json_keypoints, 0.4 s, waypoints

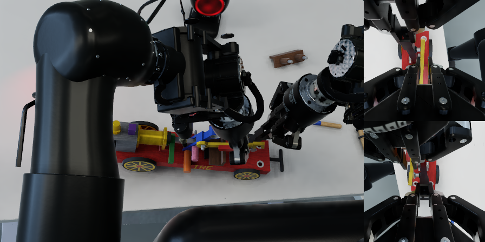R 303 -118 172, 2 15 -99, 99 -10 1, 16. L 283 -72 145, -6 -43 -90, -99 12 1, 15. Camera 3 197 883, 41 -18 -89, -9 -98 16
{"right": {"points": [300.4, -136.3, 290.4, 285.3, -116.1, 171.7, 320.7, -119.7, 171.9]}, "left": {"points": [289.4, -20.3, 253.5, 265.2, -69.5, 145.3, 300.0, -73.7, 145.1]}}

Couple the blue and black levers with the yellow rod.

{"right": {"points": [298.2, -145.1, 287.7, 284.4, -126.7, 168.8, 316.4, -130.1, 169.0]}, "left": {"points": [288.4, -21.4, 244.4, 265.4, -69.9, 135.9, 298.1, -73.8, 135.7]}}
